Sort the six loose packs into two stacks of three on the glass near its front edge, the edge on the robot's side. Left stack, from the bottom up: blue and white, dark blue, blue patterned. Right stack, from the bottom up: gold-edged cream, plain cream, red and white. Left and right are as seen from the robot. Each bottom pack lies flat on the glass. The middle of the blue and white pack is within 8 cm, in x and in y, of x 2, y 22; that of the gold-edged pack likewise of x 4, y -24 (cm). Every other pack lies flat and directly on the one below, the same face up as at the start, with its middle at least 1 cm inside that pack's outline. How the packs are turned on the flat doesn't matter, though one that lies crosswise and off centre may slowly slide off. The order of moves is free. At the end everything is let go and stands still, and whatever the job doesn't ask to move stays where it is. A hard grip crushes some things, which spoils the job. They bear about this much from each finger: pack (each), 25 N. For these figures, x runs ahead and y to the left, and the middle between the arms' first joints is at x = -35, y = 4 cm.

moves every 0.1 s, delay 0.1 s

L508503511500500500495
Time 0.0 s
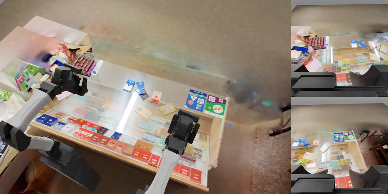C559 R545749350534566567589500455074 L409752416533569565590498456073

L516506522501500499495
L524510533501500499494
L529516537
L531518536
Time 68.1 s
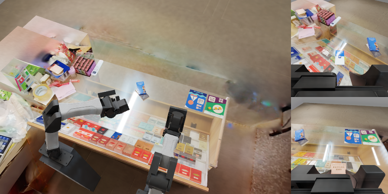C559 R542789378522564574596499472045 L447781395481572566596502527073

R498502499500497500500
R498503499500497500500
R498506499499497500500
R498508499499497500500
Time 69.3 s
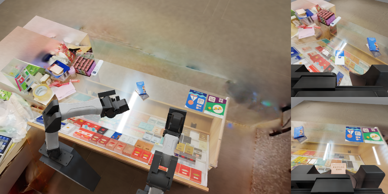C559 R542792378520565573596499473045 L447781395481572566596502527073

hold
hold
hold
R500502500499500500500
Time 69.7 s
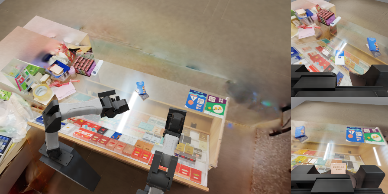C559 R541792378519565573597500475045 L447781395481572566596502527073

R500505499
R500506499
R500507499498500500500
R500507499498500501527
R500505499498500501527
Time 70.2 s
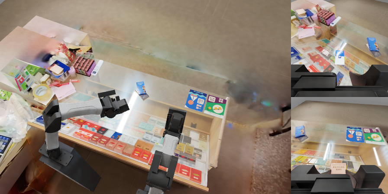C559 R541793378519565573597499475048 L447781395481572566596502527073

R500504500498501501519
R500503500
R500503500
R500502500
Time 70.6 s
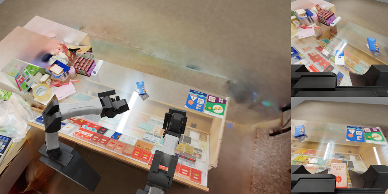C559 R541794377519566573597500475072 L447781395481572566596502527073

hold
R501484502503500499500 L507500507502502500500
R502468504508500497500 L513500515504503500500
R502458506511500496500 L518500519505503499500
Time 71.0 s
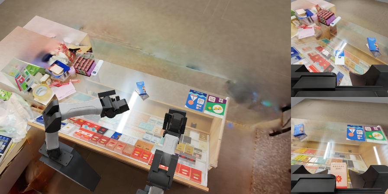C559 R541794377519567572597500475072 L448781396481572566597502526073

R499449515512495496500 L525499526507504499500
R495447524512489497500 L528498531508504499500
R493457523509488497500 L524497529508503499500
R487467524506482499500 L524497532509503500500
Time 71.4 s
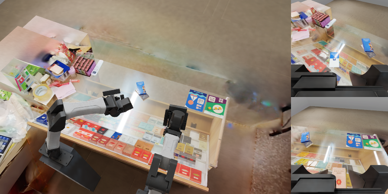C559 R541783382518559579598499479072 L454782401484570570598500522073

R483480523501478500500 L525497534510504500500
R479488525499475500500 L530497539511505500500
R478494524497473501500 L532498541511505500500
R476498517495472501500 L533497542512505499500
